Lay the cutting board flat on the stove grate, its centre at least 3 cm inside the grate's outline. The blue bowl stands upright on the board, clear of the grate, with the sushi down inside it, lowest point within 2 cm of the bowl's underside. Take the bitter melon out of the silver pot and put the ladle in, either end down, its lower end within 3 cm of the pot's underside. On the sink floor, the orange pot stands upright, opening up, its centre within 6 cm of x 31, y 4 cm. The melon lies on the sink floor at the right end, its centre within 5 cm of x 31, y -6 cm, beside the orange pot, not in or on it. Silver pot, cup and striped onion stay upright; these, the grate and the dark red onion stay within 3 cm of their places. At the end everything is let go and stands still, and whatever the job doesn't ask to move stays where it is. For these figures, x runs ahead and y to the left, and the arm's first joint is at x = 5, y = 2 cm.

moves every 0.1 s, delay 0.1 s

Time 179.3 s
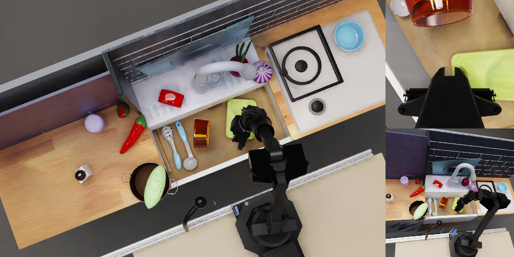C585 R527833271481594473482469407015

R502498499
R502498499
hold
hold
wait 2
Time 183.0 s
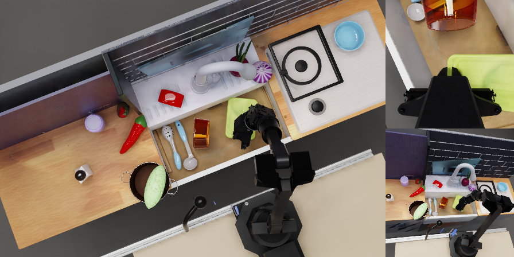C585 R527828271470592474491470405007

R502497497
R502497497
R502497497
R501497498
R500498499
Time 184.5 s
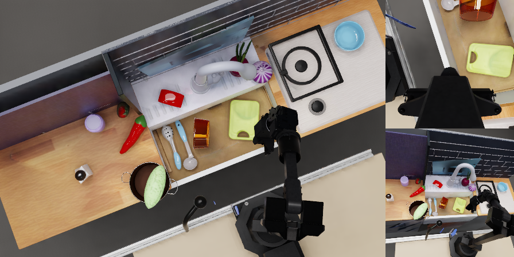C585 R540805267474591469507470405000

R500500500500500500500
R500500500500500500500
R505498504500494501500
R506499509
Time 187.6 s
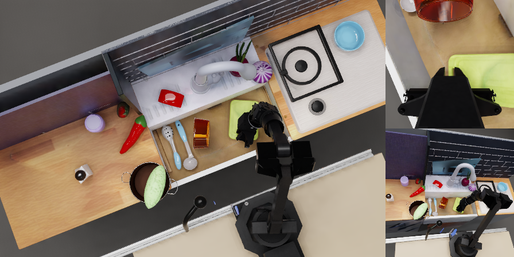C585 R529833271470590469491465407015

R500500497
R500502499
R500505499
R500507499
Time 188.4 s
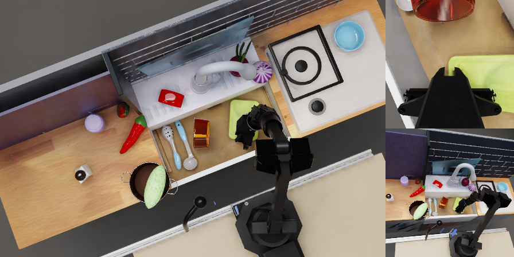C585 R529835271470590470491466407015

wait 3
R500502499500500500495
R500503500500499500495
R500502500
hold
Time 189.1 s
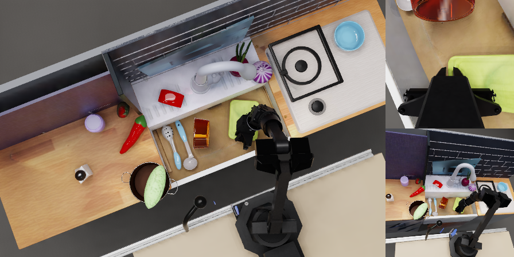C585 R529835271470590469491465407011

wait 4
R505503500
R509504500501501500500
R507504500501501499490
R504503500500501499490
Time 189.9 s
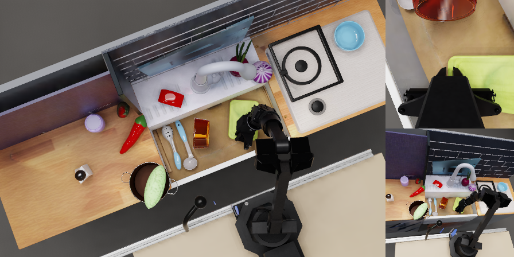C585 R529836271470590470494466406009

R504503499500501499493
R503503499500501499494
R503503499500501499494
R503493499500502499494
R504484498500503499494
R504477499
R503471498
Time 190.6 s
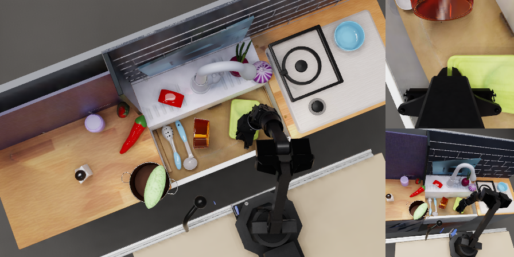C585 R530834271470591471491467406007

R502471496500500500494
R502472493498500501494
R502482494
R503492497
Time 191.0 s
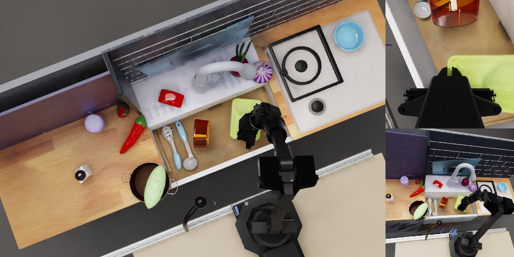C585 R530825270469590470492466406007

R503497497
R503497497
R503497497
R502497497
R502497498
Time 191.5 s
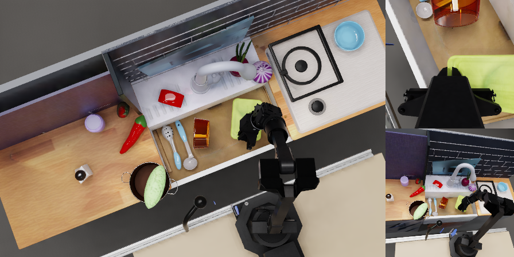C585 R530824270469590470492466406007

R501498499
hold
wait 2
R504487501502500499494
R509473502504500499494
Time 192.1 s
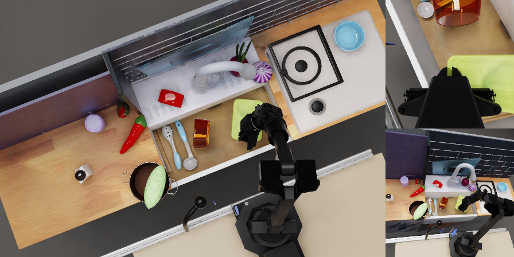C585 R530823270469590470491466407007

R520466504505496500494
R530466505503492501494
R540472510501490502494
R546477516501489502494
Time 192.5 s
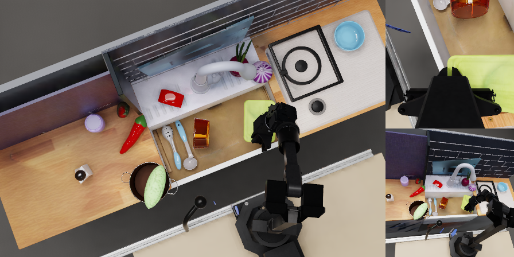C585 R539810268471590467499465406007

R546487526500489503494
R545496534500489503494
R541504542500489503494
R537506545500489503494
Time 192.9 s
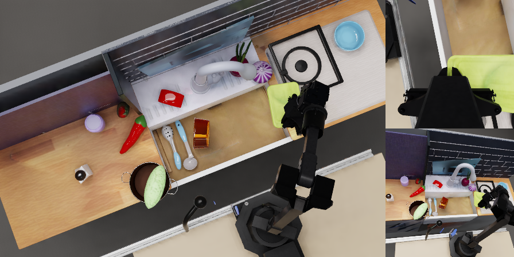C585 R555804277474589463515466407007

R531505551501489503494
R527505554502489503494
R517512544503491501494
R507520531504493500494
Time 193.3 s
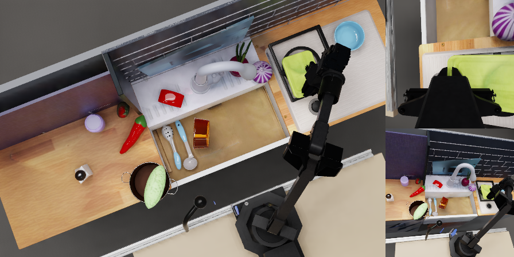C585 R569805298477589460532468411007

R501519515502496500494
R500513507
R500507504
R500504504
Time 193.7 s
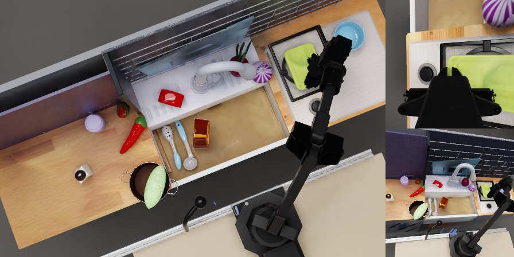C585 R571810302477589460535469412007

R500504504
R500504504
R500503504
R500503504
R499503503
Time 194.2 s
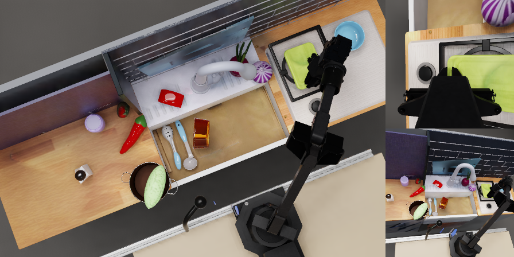C585 R571810302478589460535469411007

R499502501
R499502501
hold
R502499499501501500514
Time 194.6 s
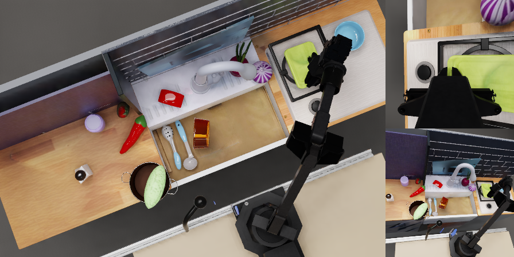C585 R572810303478589461535470411007

R505496497501502500509
R504495497501501500505
R503496498
R503494500499502500500
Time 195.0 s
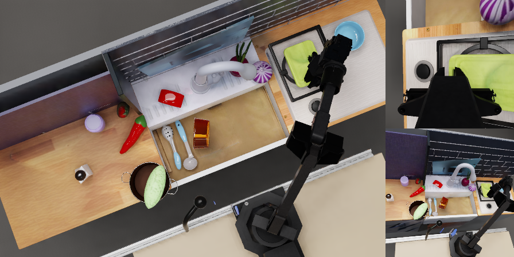C585 R572810303478590462535471411016

R503490500497503500500
R513480510504505498500
R524474520512507496500
R535475524520511493506
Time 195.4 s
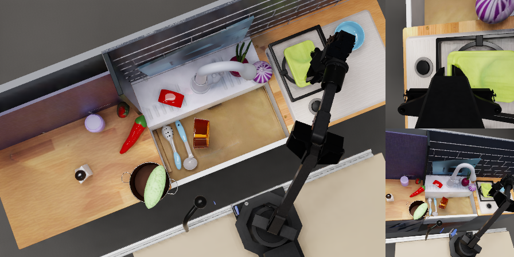C585 R574806307480592466534475410016

R540479524525513492506
R542485526527514491508
R540486529528514491506
R530502524522509493505
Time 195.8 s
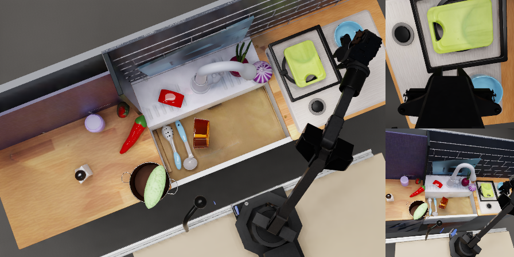C585 R588803315488599495520497402023

R521517518515506495500
R509512508507504498500
R502507499
R500501498
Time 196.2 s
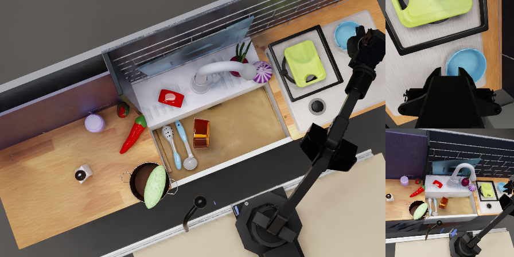C585 R597805324499598520513520403027

hold
R500499498
R500499498
hold
hold
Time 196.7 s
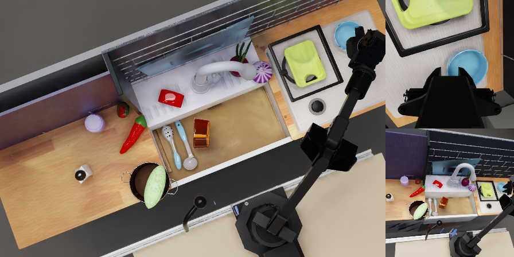C585 R597805324498598520512520403027

hold
hold
hold
R499508501
R500516501499500501500
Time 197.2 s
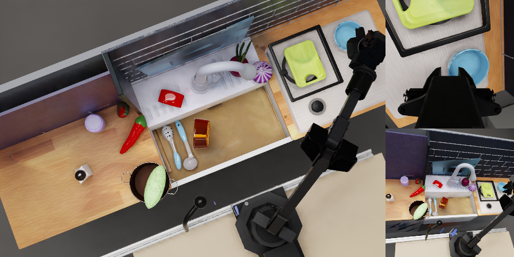C585 R597806324498598520511520403027

R496519502499498501500
R493521505
R493513503500498500473
R496505501500499500473
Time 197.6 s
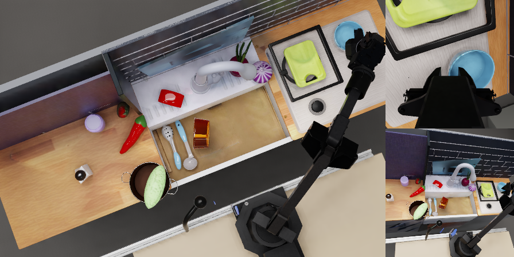C585 R598811325498598521510521403020

R497502501499499500486
R497501501499499500495
R497500501500499500495
R497500502500499500495
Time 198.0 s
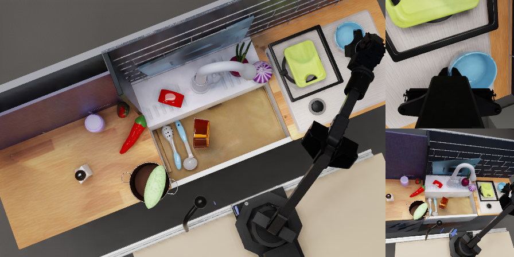C585 R598812324498598521510521403006

R502486500500500500495
R506472498501502499495
R505468498
R504466500501500499495
R503476501
